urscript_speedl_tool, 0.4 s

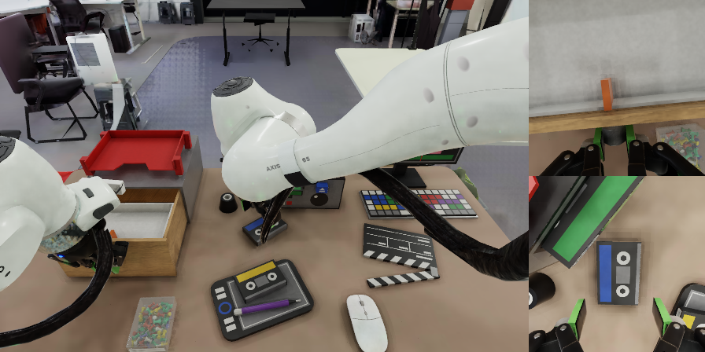R -14 536 517, 11 99 10, 65 1 -76, 80. L -308 519 367, 0 97 26, 100 0 1, 25. Camera 598, 0 62 78, 100 0 0

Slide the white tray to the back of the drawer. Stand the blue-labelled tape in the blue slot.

speedl(in_tool([-0.008, -0.003, 0.002, -0.02, 0.00, 0.08]), a=5) # right
rq_move(21) # right
speedl(in_tool([0.053, -0.001, -0.110, 0.01, -0.05, 0.00]), a=5) # left
rq_move(137) # left
